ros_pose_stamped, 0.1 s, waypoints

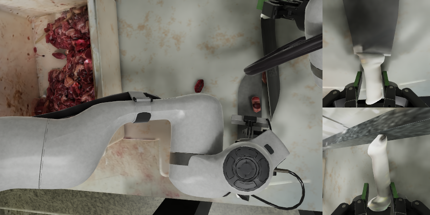R 646 -54 42, 39 64 -67, 12 -75 -65, 42. L 249 3 22, -23 3 -97, -8 -100 -1, 41. Camera 453 -14 841, -6 28 -96, -2 -96 -28
right_pose: {position: {x: 0.6458, y: -0.0536, z: 0.0420}, orientation: {x: -0.913, y: 0.012, z: -0.208, w: 0.351}}
right_gripper: {position: 0.0418}
left_pose: {position: {x: 0.2487, y: 0.0034, z: 0.0224}, orientation: {x: -0.993, y: 0.038, z: 0.116, w: 0.010}}
left_gripper: {position: 0.0410}

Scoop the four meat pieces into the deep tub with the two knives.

right_pose: {position: {x: 0.6381, y: -0.0414, z: 0.0500}, orientation: {x: -0.906, y: 0.010, z: -0.228, w: 0.356}}
right_gripper: {position: 0.0025}
left_pose: {position: {x: 0.2494, y: 0.0009, z: 0.0216}, orientation: {x: -0.992, y: 0.041, z: 0.120, w: 0.006}}
left_gripper: {position: 0.0009}
